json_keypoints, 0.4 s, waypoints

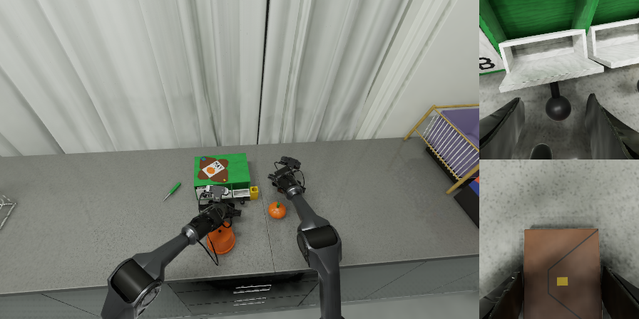R 532 -269 17, 43 -26 -87, -53 -85 0, 58. L 438 4 39, 66 -16 -73, -23 -97 0, 45. Camera -50 -27 854, 66 -4 -75, -7 -100 0
{"right": {"points": [480.4, -237.9, 121.2, 552.1, -236.4, 17.5, 511.2, -302.5, 17.3]}, "left": {"points": [358.3, 22.8, 127.3, 430.0, -27.6, 39.1, 445.1, 35.4, 39.2]}}

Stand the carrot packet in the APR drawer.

{"right": {"points": [479.8, -238.4, 121.1, 550.2, -239.4, 17.7, 513.1, -299.4, 17.1]}, "left": {"points": [350.4, 25.0, 137.7, 422.5, -26.3, 50.3, 438.0, 37.0, 50.3]}}
